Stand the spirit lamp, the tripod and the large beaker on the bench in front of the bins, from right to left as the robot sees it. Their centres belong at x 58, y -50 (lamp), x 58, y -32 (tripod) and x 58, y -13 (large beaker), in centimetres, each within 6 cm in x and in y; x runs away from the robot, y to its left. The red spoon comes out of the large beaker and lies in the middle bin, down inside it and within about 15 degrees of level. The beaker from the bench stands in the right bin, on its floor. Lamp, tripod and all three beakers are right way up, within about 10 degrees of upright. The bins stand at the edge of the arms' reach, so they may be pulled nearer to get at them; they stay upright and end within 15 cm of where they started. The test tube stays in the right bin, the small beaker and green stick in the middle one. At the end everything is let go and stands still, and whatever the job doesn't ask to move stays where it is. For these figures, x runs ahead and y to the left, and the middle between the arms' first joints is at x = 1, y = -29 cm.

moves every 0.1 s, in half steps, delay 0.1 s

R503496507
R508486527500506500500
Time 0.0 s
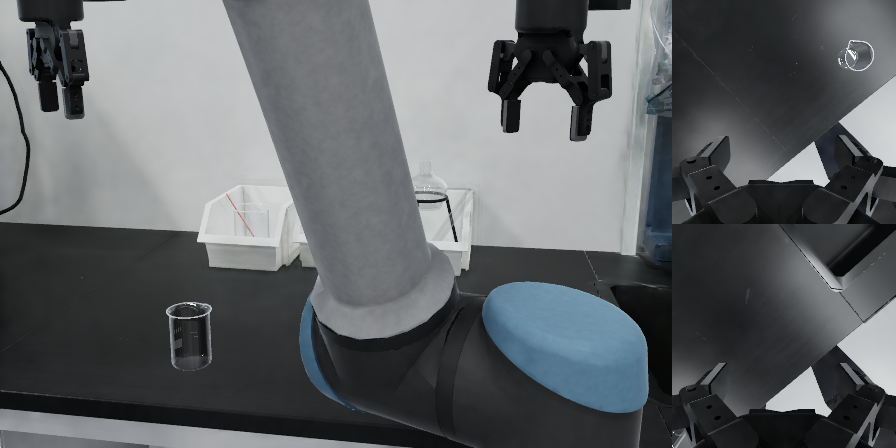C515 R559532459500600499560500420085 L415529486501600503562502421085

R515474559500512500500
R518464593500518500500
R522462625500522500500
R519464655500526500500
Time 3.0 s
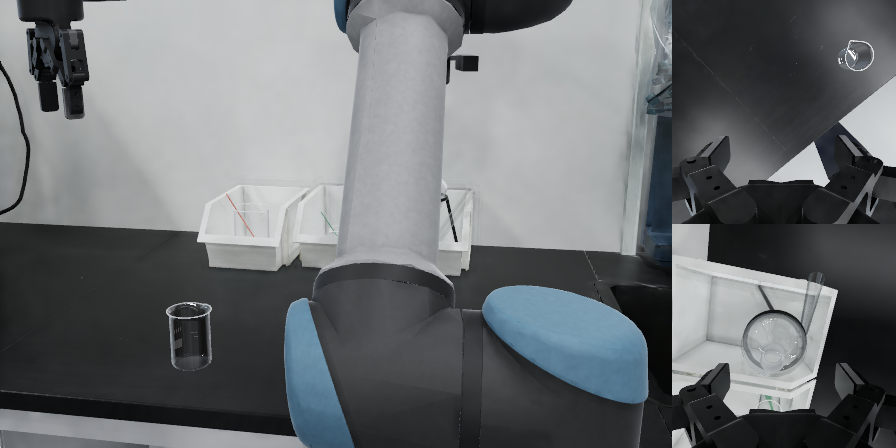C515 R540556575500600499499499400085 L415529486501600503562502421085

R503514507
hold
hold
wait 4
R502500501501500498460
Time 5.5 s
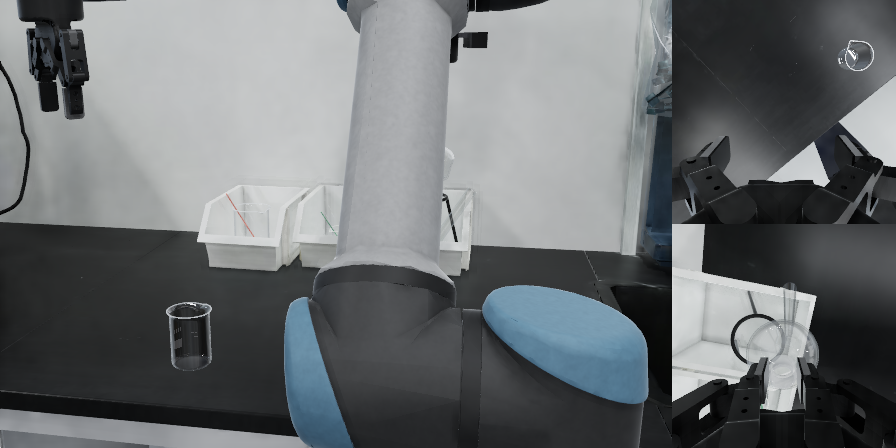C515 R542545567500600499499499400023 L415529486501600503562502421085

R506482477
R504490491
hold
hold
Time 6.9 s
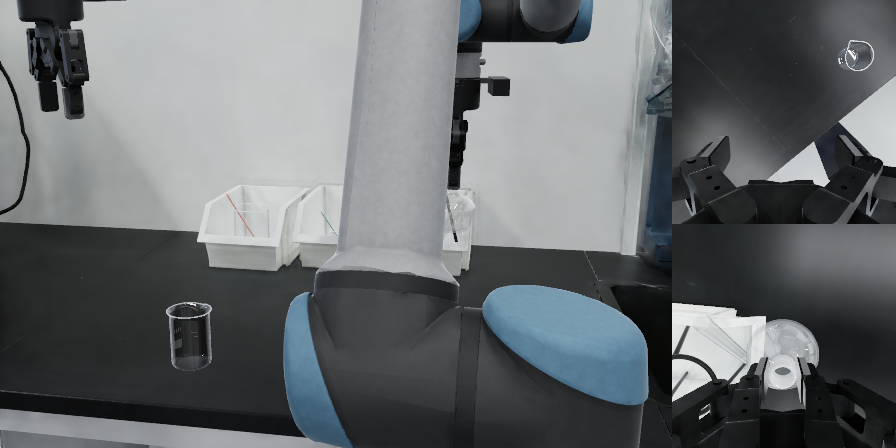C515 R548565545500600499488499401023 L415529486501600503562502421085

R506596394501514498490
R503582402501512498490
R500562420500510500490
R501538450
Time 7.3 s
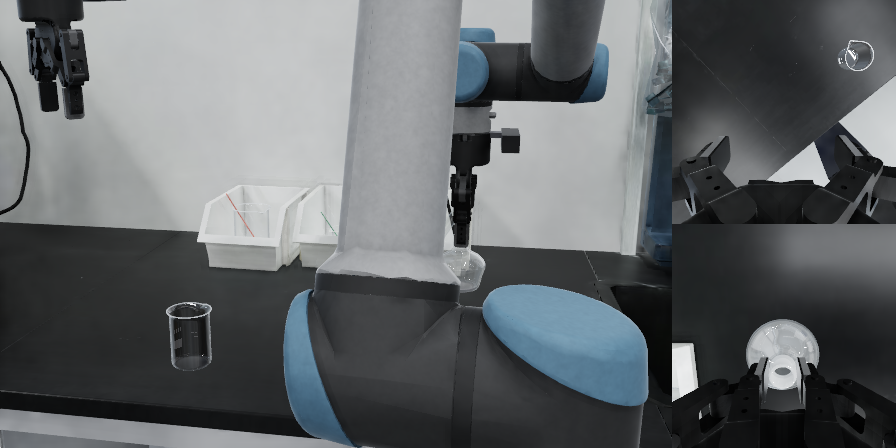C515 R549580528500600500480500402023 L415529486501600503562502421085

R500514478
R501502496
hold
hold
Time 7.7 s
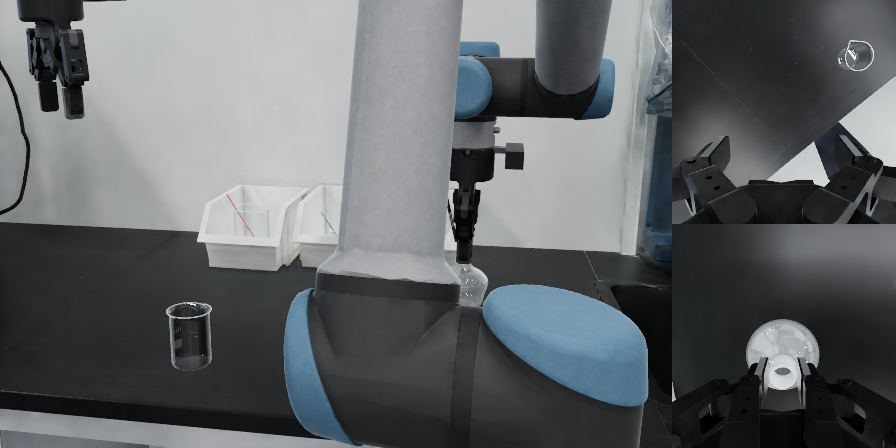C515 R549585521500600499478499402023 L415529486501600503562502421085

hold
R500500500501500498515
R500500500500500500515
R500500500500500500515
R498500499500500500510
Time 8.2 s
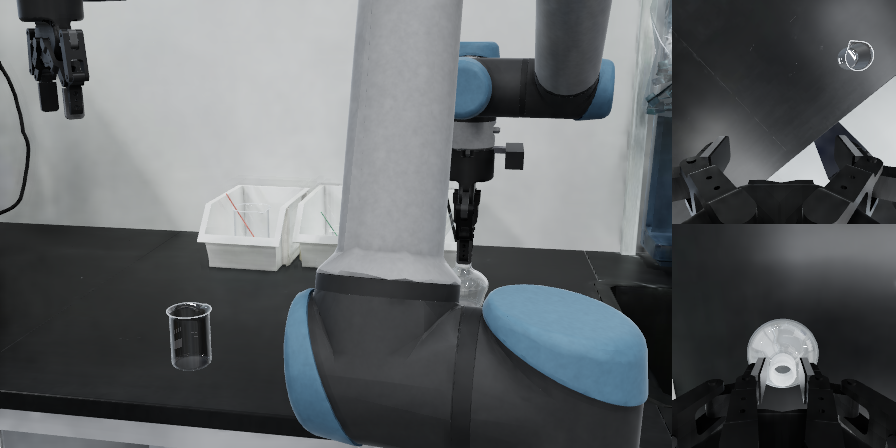C515 R549585521500600500478500402033 L415529486501600503562502421085

R499482502
R500462500
R499450502
R500454500
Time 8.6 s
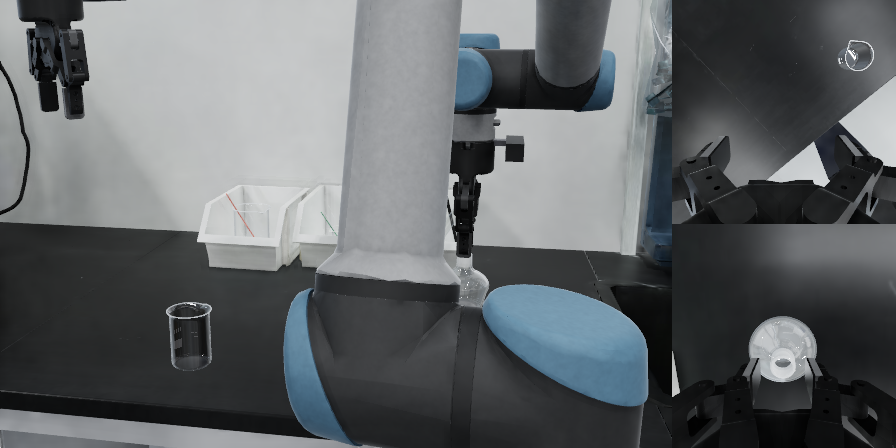C515 R549581521500600500478500402038 L415529486501600503562502421085

R499472502
R500488500
R500498503
hold
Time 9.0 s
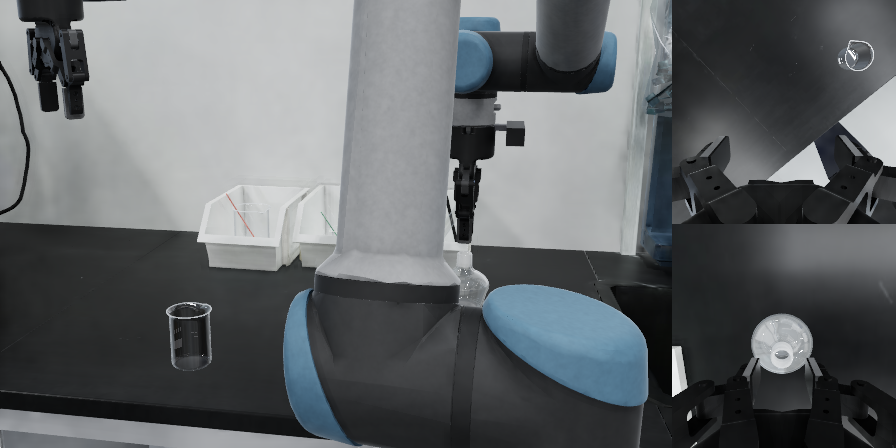C515 R549577521500600500478500402038 L415529486501600503562502421085

R500496507
R498492523499504502500
R497484549496508502500
R493476576496510502500
R491472594495512504500
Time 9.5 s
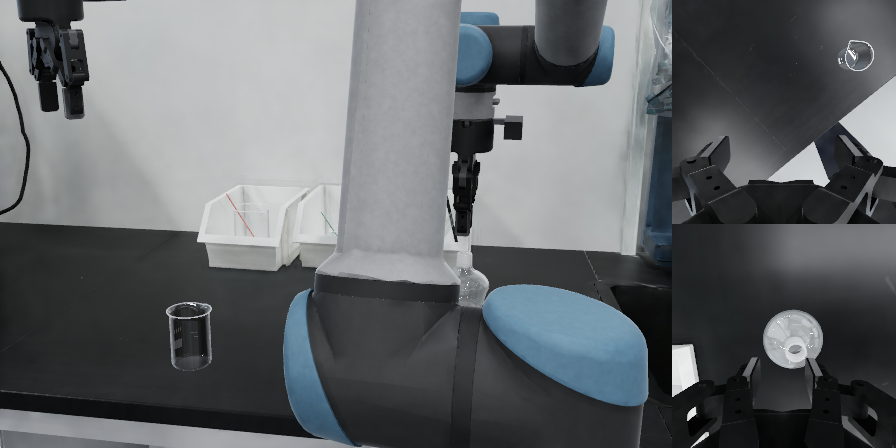C515 R549574527499600499475499403038 L415529486501600503562502421085

R485470605495514504500
R479470610492516504500
R474470611493516503500
R470474606493518503500
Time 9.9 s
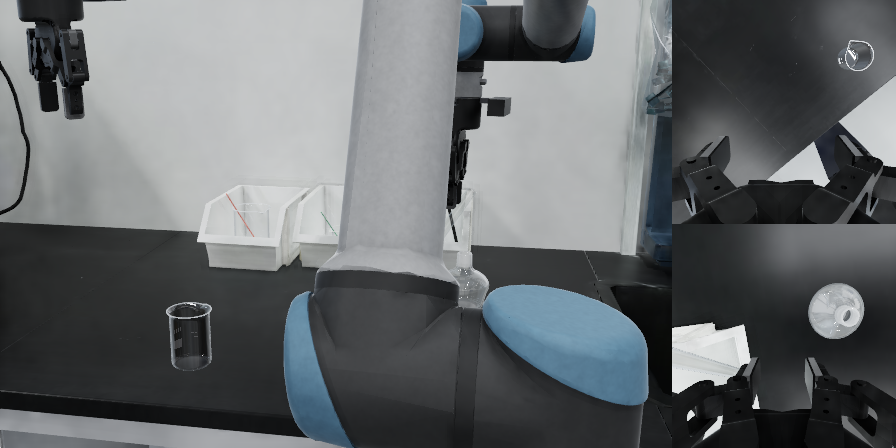C515 R547569543497600496468496405038 L415529486501600503562502421085

R467478596492518501500
R466484584492516501500
R465488571492514501500
R468494556493512503500
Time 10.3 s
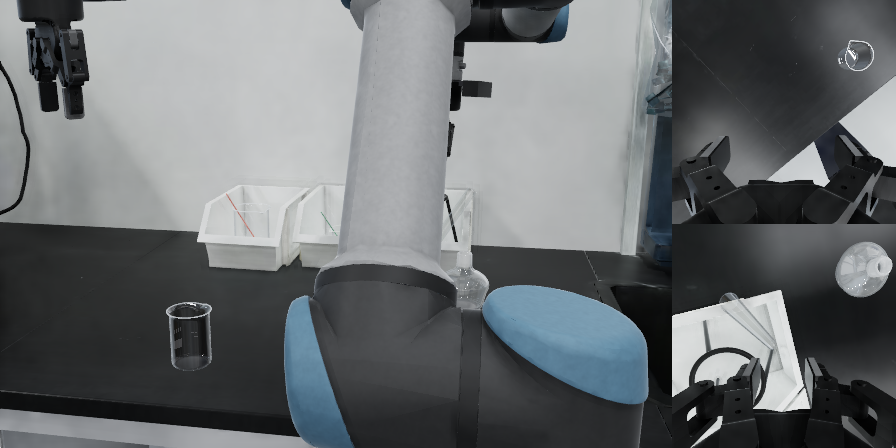C515 R541563562496600492457491410038 L415529486501600503562502421085

R474496540494508501500
R483500525
R490504510
R496506502
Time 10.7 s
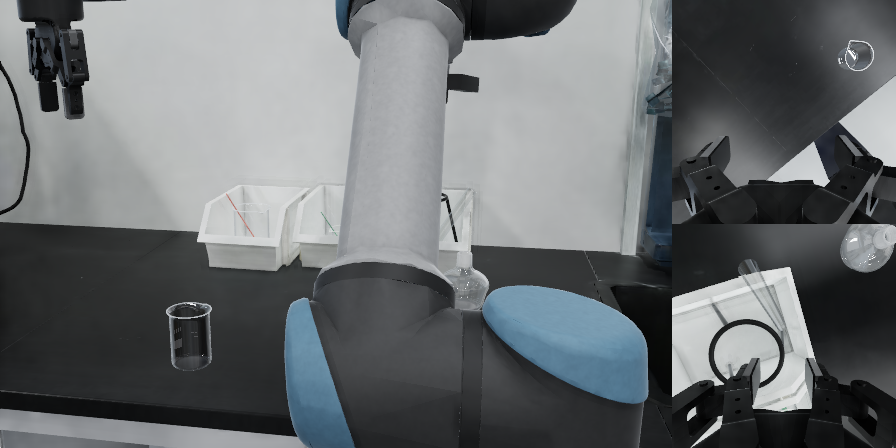C515 R537562569495599489453488413038 L415529486501600503562502421085

R499506502
R499506502
R497506500
R498506499
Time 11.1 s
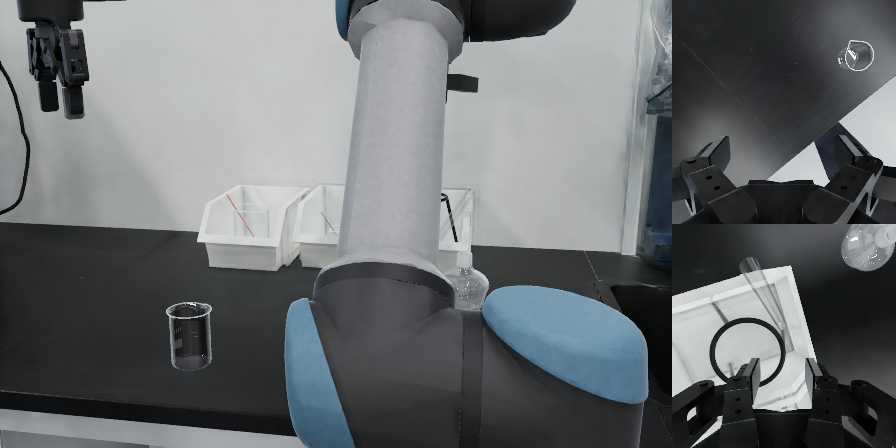C515 R537562569495599489453488413038 L415529486501600503562502421085

R498504499
hold
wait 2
R498530499
R495584494
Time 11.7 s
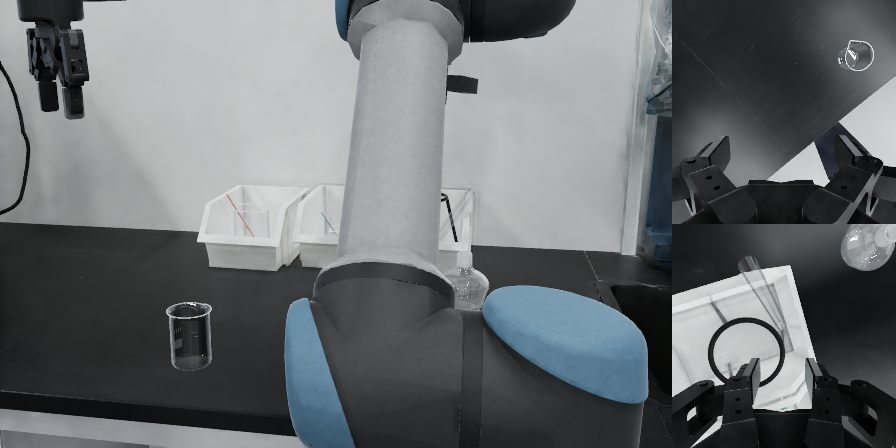C515 R537563569495599489453488413038 L415529486501600503562502421085

R492604490
R493570493
R497520498
hold
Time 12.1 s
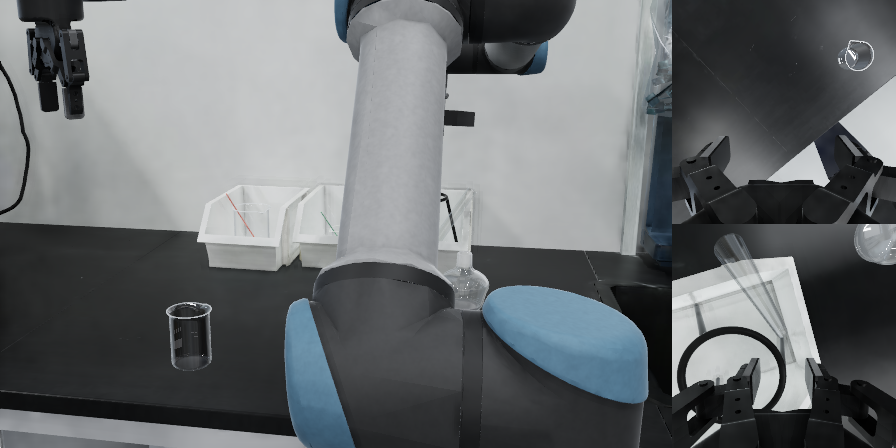C515 R536576568495599489453488413038 L415529486501600503562502421085

hold
hold
R500500500500502500462
R500500500500502500462
R500500500500502500463
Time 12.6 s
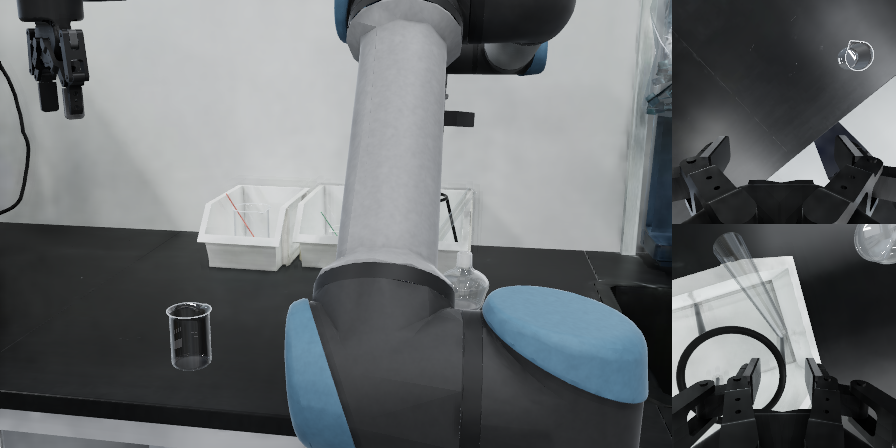C515 R536577568495599489452488413030 L415529486501600503562502421085

R500500500500500500478
R500500500500500500493
R500500500500500500492
R500474500500500500492
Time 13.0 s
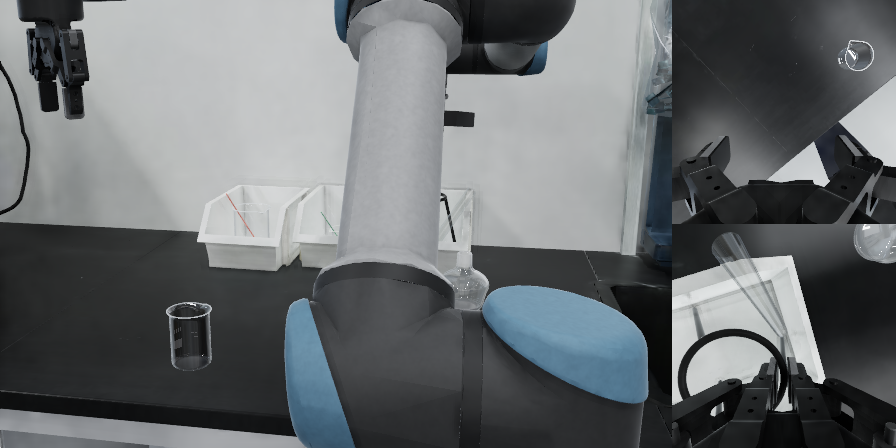C515 R536577568495599489452488413008 L415529486501600503562502421085

R500450500
R500408500
R500384500
R500368503
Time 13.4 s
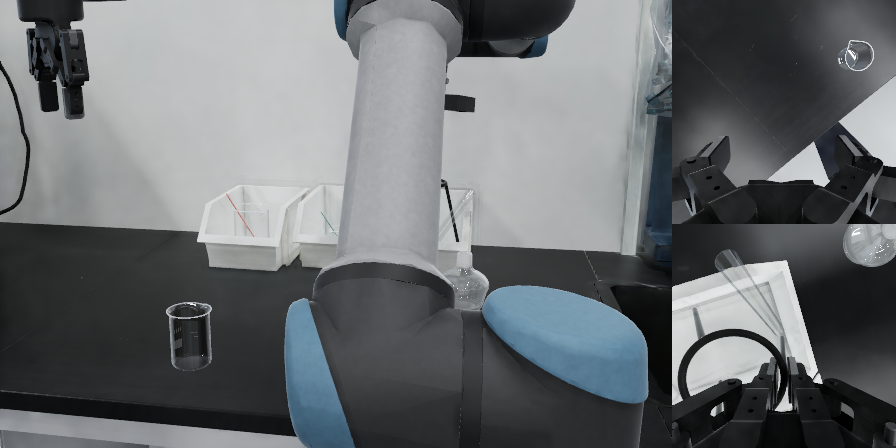C515 R536570568494599488452487413008 L415529486501600503562502421085

R500368503
R487386484
R474406464
R453422438
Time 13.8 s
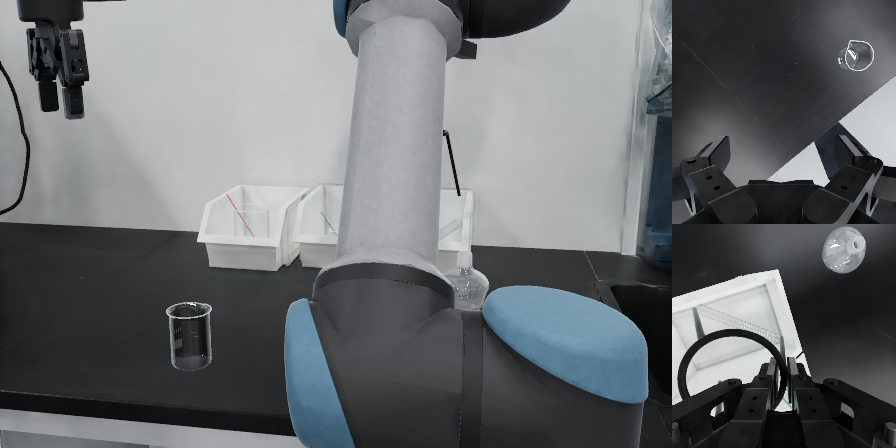C515 R534547566495599488452487413008 L415529486501600503562502421085

R444418427
R437420419
R440422422
R453440438
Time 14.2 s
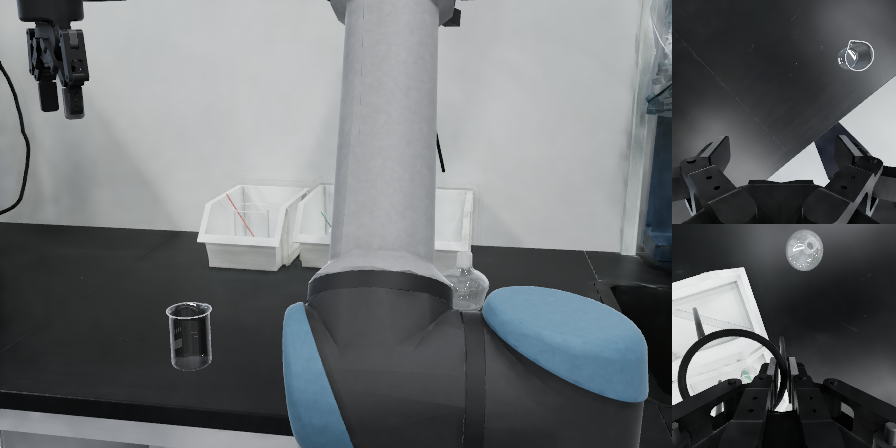C515 R525533554495599489452487413008 L415529486501600503562502421085

R466454454
R483474479
R494486488
R500494497
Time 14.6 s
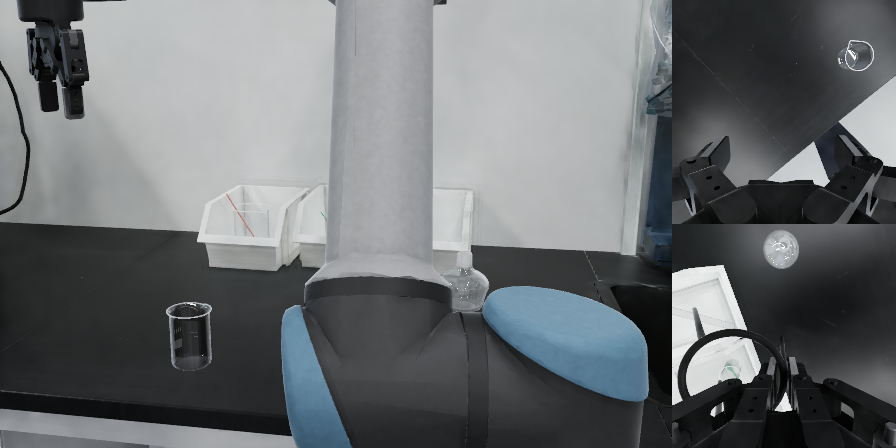C515 R519527547495599489452487413008 L415529486501600503562502421085

R500494497
R500492497
R501494498
R500496500
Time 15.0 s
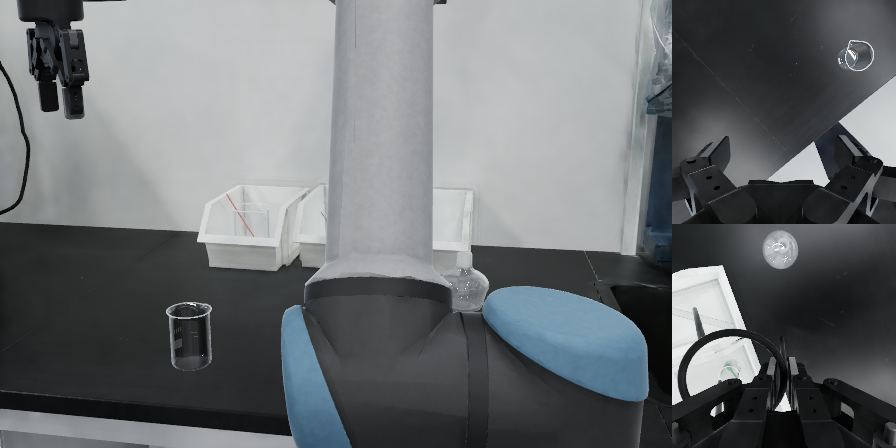C515 R519526546495599489452487413008 L415529486501600503562502421085

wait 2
R498506499
R488528496
R475560490
R462594481
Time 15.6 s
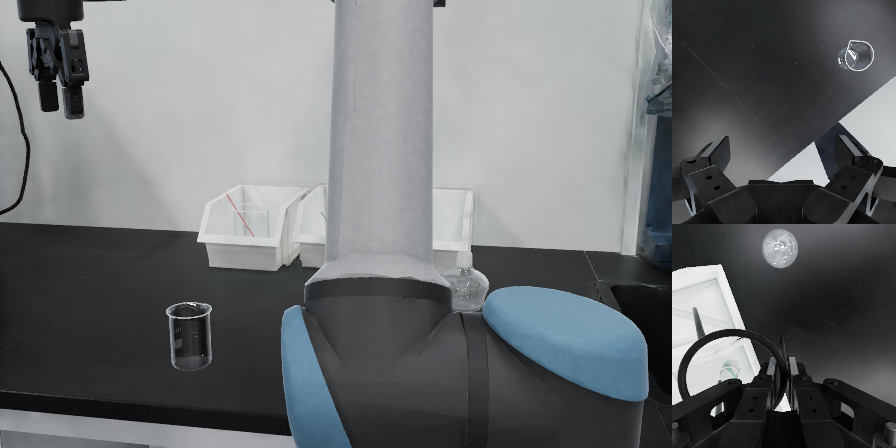C515 R518529546495599489452488413008 L415529486501600503562502421085

R455616466
R448632452
R447638436
R448638424
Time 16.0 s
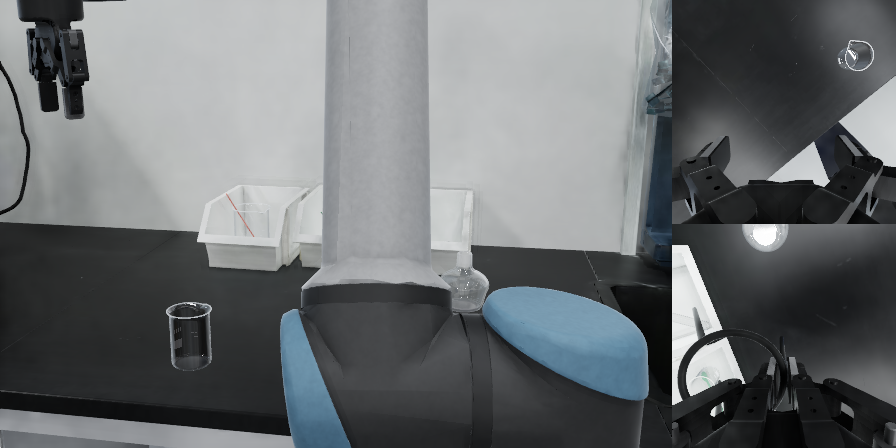C515 R510550539495599489452488413008 L415529486501600503562502421085

R452628418
R460608421
R469584432
R482552456
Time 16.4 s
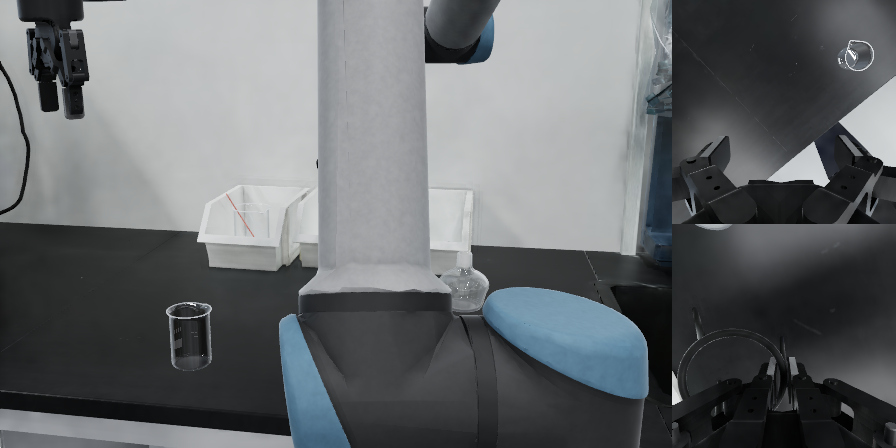C515 R502572525495599489452488413008 L415529486501600503562502421085

R491524479
R496504495
hold
hold
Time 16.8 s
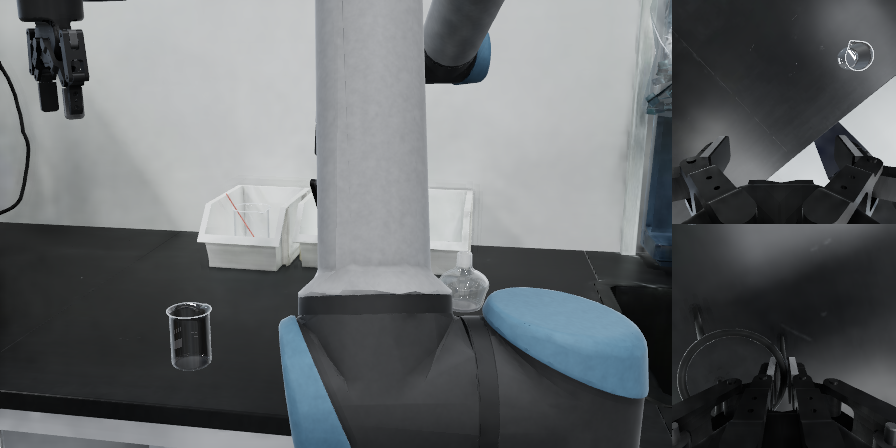C515 R500577521495599489452488413008 L415529486501600503562502421085

hold
R500500500502500501524
R500500500500500500524
R500500500500500500524
R500500500500500500514
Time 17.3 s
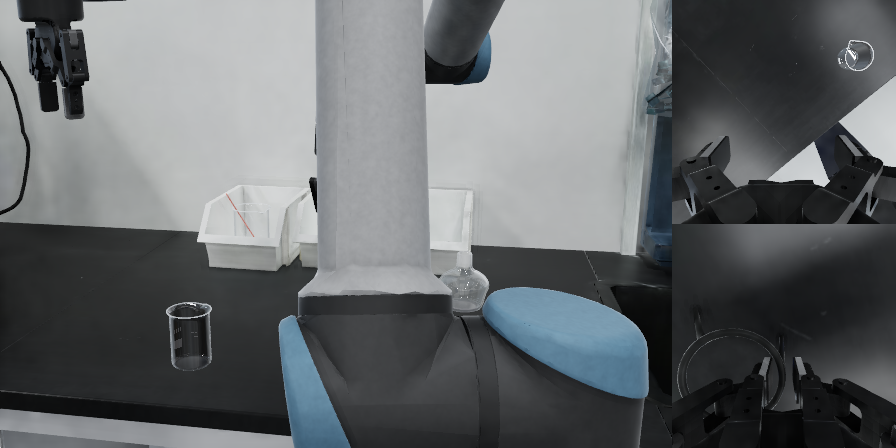C515 R500577521494599489452488413024 L415529486501600503562502421085

R500486500500500500540
R500470500500500500540
R500452497500500500540
R496444495500500500540
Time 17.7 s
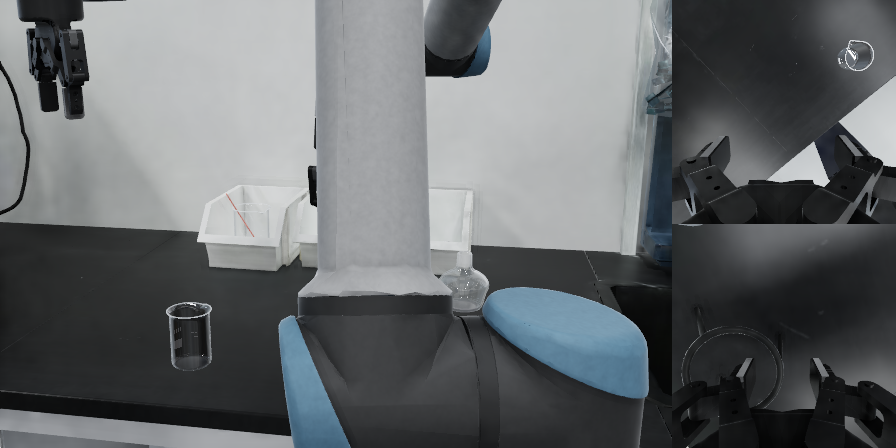C515 R500575521494599489452488413045 L415529486501600503562502421085

R491452489500500500527
R486466488500500500515
R490484490
R495492497
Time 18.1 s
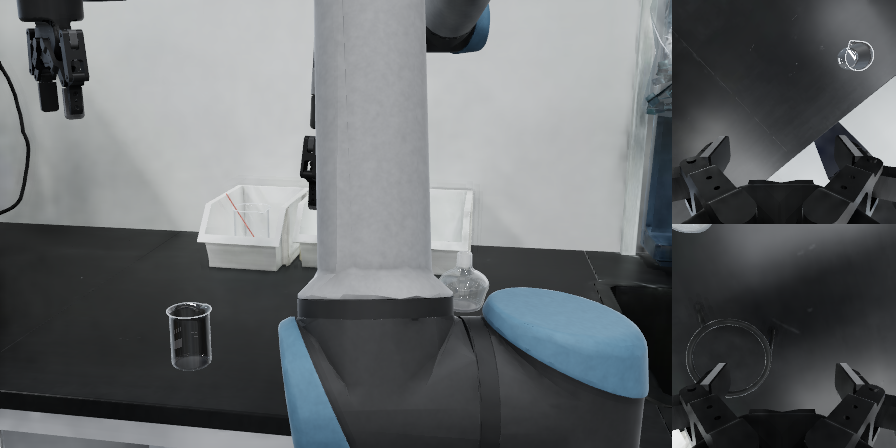C515 R498567519494599489452488413085 L415529486501600503562502421085

hold
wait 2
R474504484502490501500
R413518436506464499500
R342538370511432498500
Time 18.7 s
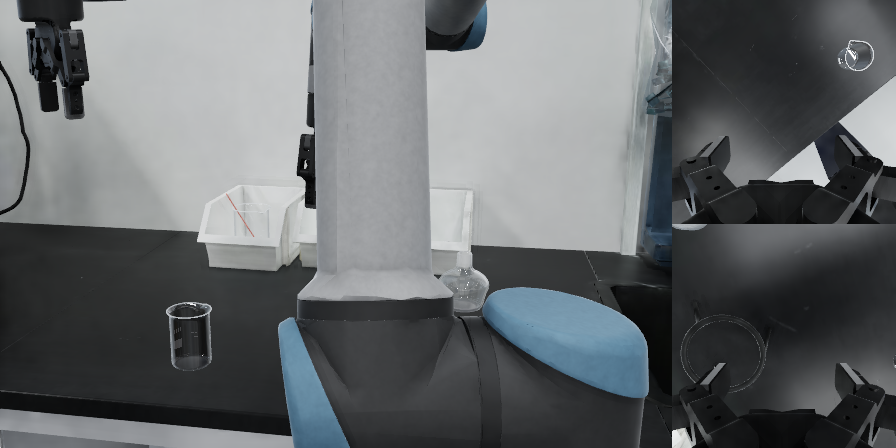C515 R495567517495599489456488411085 L415529486501600503562502421085

R301552310514410498500
R310558279516404499500
R353552292514412498500
R412536350510438500500
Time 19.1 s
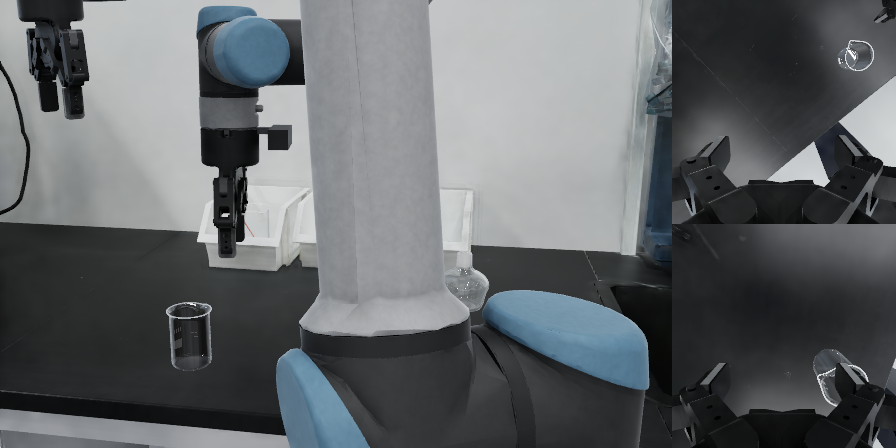C515 R463575484499600497507497400085 L415529486501600503562502421085

R464518429506472499500
R494506481502494501500
hold
hold
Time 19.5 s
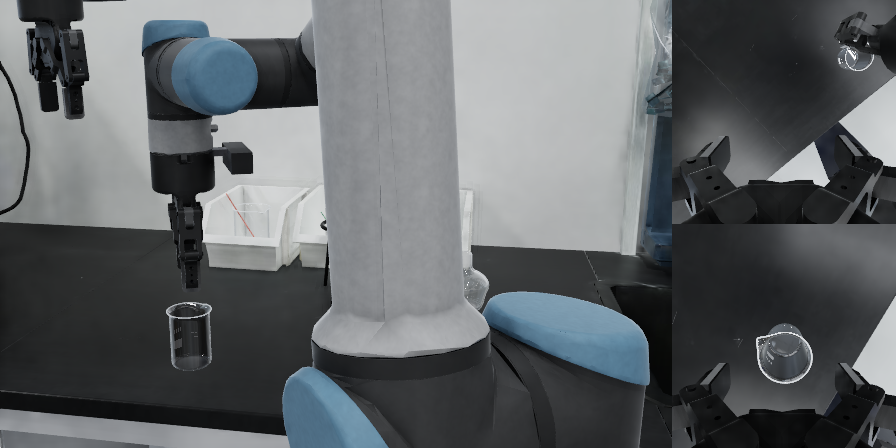C515 R455578471500600500526500403085 L415529486501600503562502421085

hold
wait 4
R500526500
R497572498
R498592496
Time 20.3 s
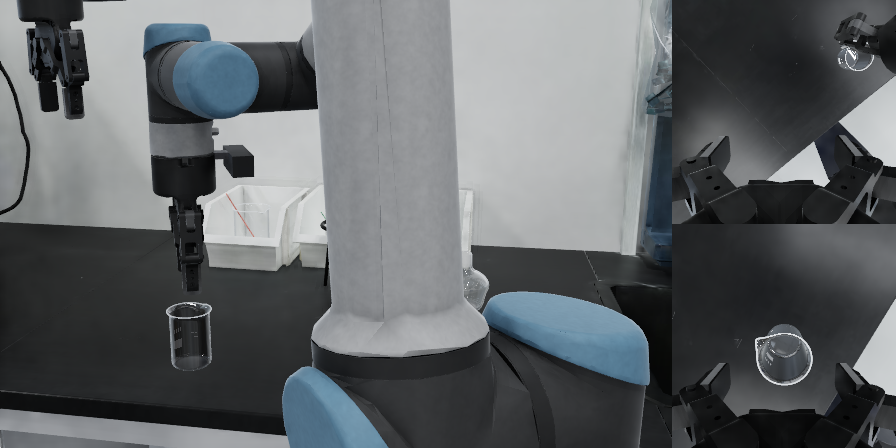C515 R455579471500600500526500404085 L415529486501600503562502421085

R498562496
R500520497
hold
hold
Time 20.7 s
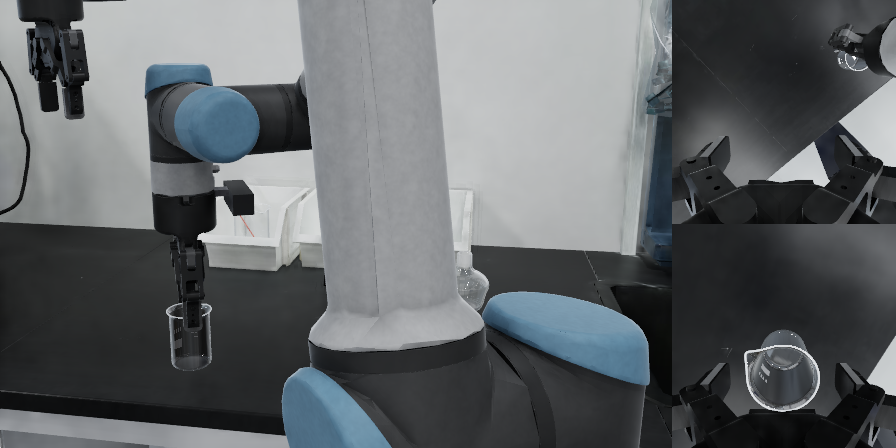C515 R455590470500600500526500404085 L415529486501600503562502421085

hold
R500502500498500499460
R500502500498500499460
R500502500500500500460
R500500500500500500460
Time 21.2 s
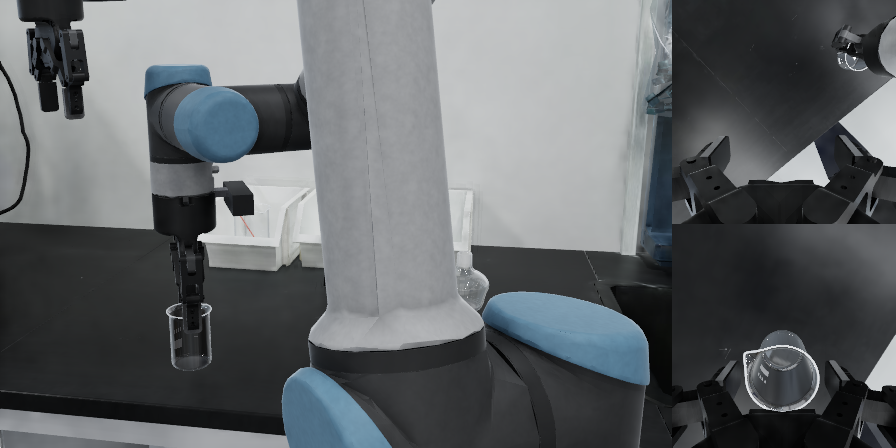C515 R455591470500600500526500404069 L415529486501600503562502421085

R500500500500500500460
R500500500500500500460
R499484502500500500460
R500470503
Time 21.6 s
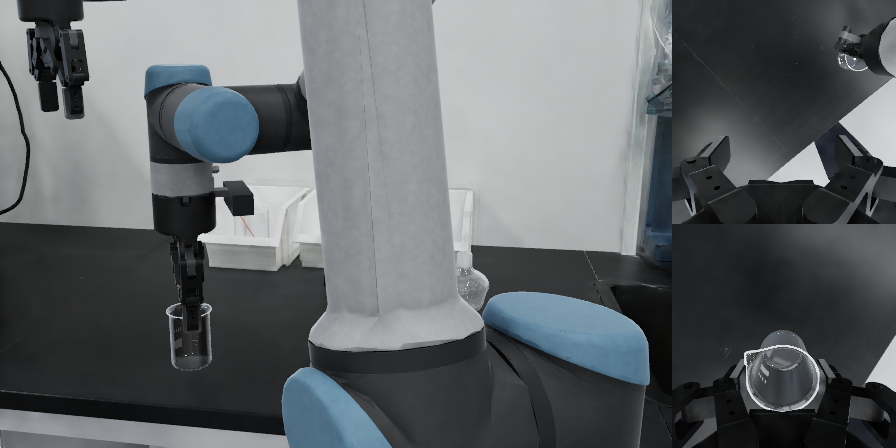C515 R455590470500600500526500404052 L415529486501600503562502421085

R506452509
R512444518
R514450522
R511462520
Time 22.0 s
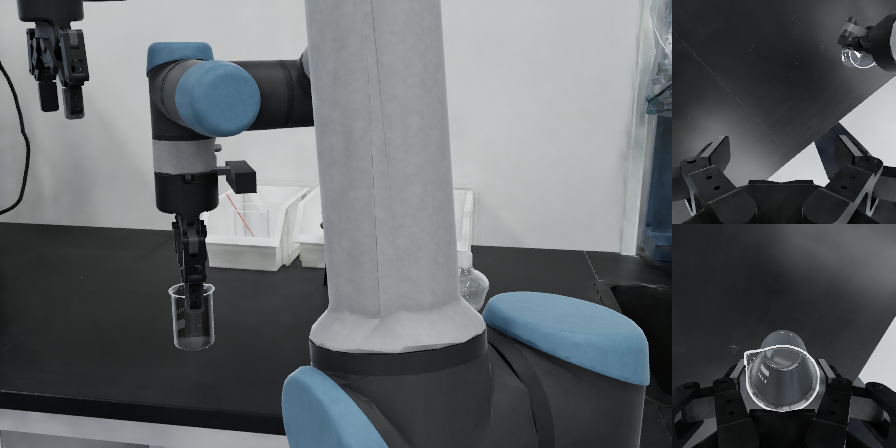C515 R456583472500600499526499404052 L415529486501600503562502421085

R506480512
R503488507
R500494503
R500494503
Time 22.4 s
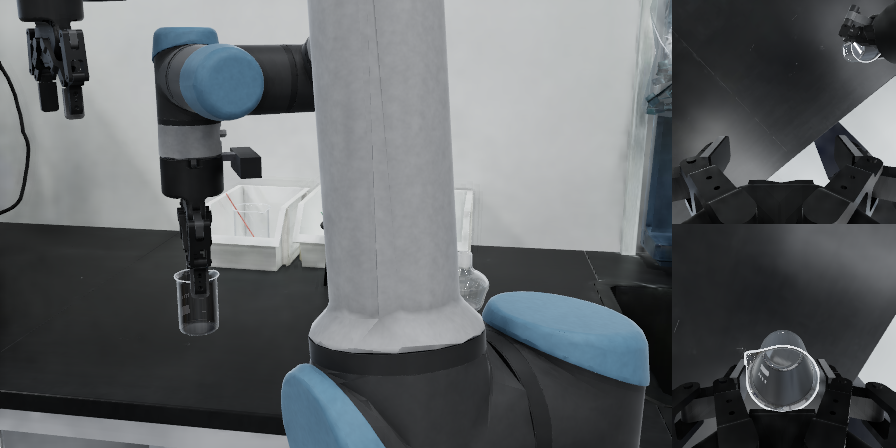C515 R457580473500600499526499404052 L415529486501600503562502421085

R500496503
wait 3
R500498507
R502492526
R504486554500504500490
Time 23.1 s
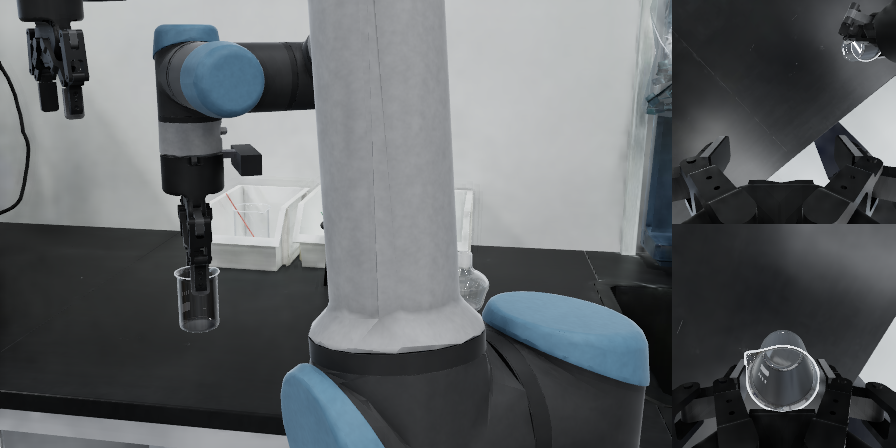C515 R457579474500600500526500404052 L415529486501600503562502421085

R506480585500508500490
R511476610500510500490
R519470633498512499490
R531468651498512499490
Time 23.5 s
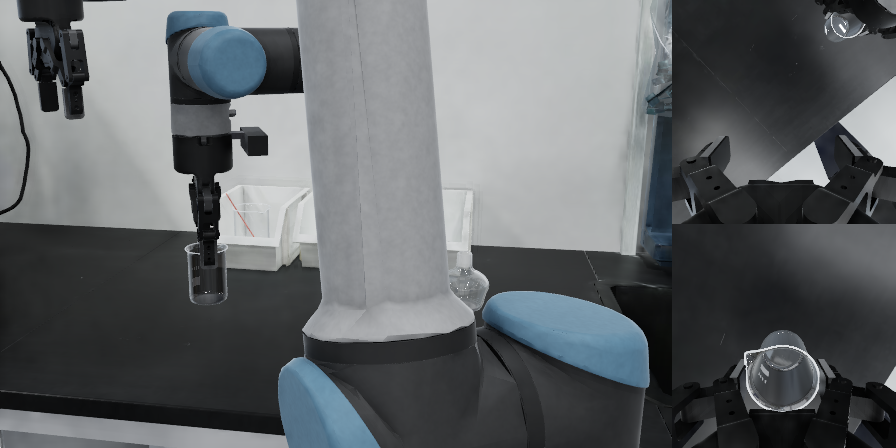C515 R458575487500600500523500403052 L415529486501600503562502421085

R542466666498514499490
R557468677500516500490
R571468681500518500490
R588472684500518500490
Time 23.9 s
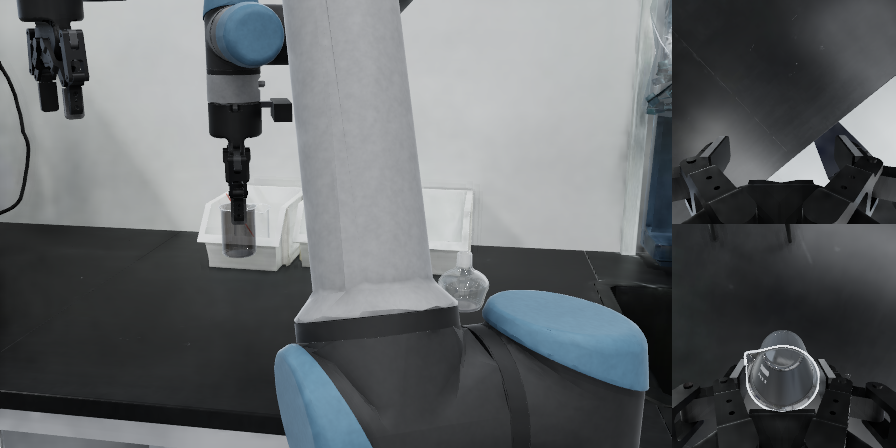C515 R467567521500600500513500401052 L415529486501600503562502421085

R602474679498518499490
R616480672498518499490
R629484661498518499490
R636488647499518502490
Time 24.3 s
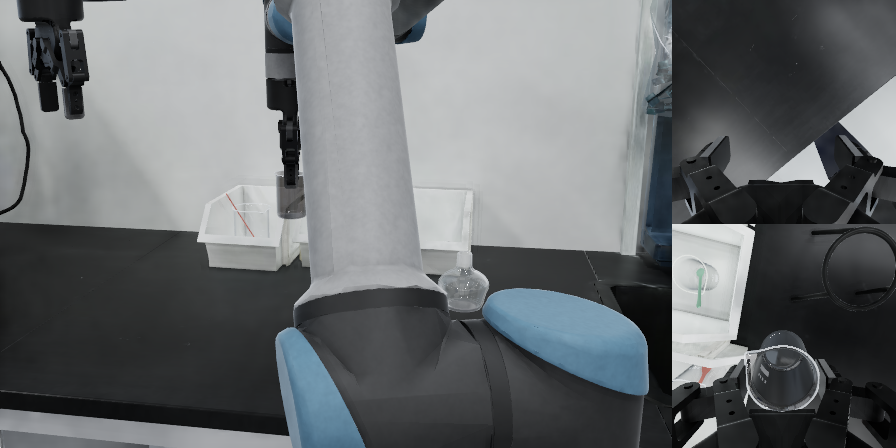C515 R486561553500600500501500400052 L415529486501600503562502421085

R641492630499518502490
R641498613500516500490
R639502598498514499490
R633506579498514499490
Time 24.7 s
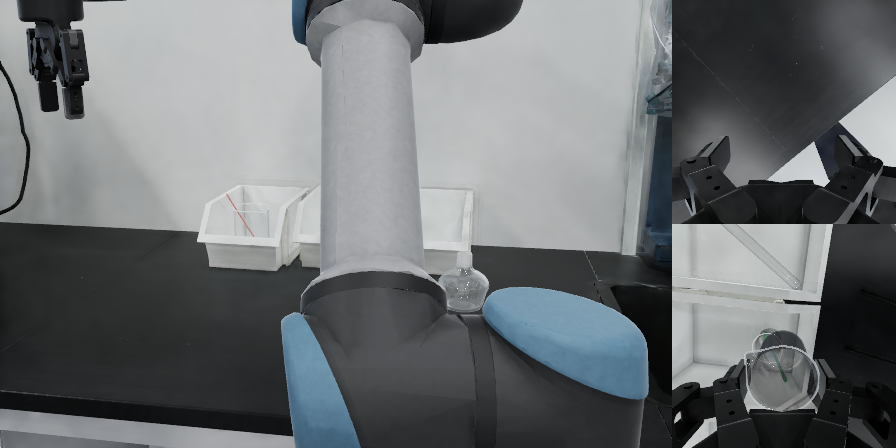C515 R508559574500600500491500400052 L415529486501600503562502421085

R622508563497514500490
R606510547499512502490
R587510536499508502490
R564512523500506500490
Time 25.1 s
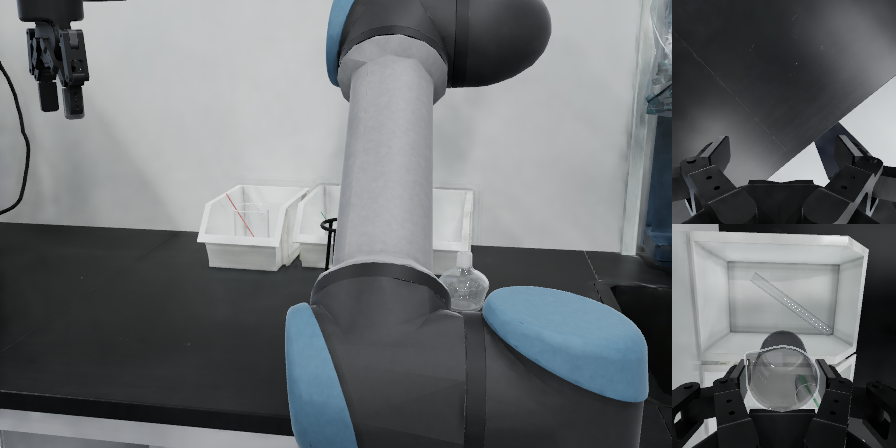C515 R531558587500600500483500401052 L415529486501600503562502421085

R537512514
R515510506
R503508502
R500510500
